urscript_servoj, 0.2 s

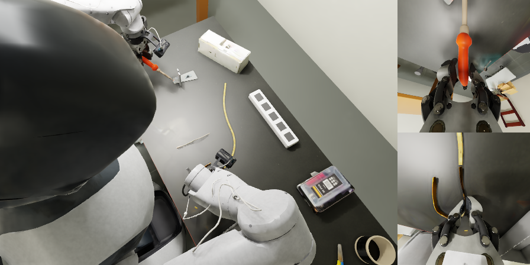R joints -156 86 122 -113 77 33 -13, 309 -58 12, 25 11 -96, 36 -93 -1, 3. L joints 92 4 -76 -93 23 -47 -49, 304 522 112, 1 -7 -100, -80 -59 4, 24. Camera 161 -199 970, 19 34 -92, 87 -50 0
servoj([-2.7311, 1.5061, 2.1230, -1.9787, 1.3357, 0.5748, -0.2351]) # right
rq_move(249) # right
servoj([1.6015, 0.0669, -1.3222, -1.6188, 0.3977, -0.8276, -0.8626]) # left
rq_move(204) # left

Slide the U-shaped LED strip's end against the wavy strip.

servoj([-2.7190, 1.5199, 2.1124, -1.9785, 1.3432, 0.5638, -0.2368]) # right
rq_move(255) # right
servoj([1.4712, -0.1847, -1.4096, -1.6572, 0.3765, -0.9002, -1.1917]) # left
rq_move(255) # left
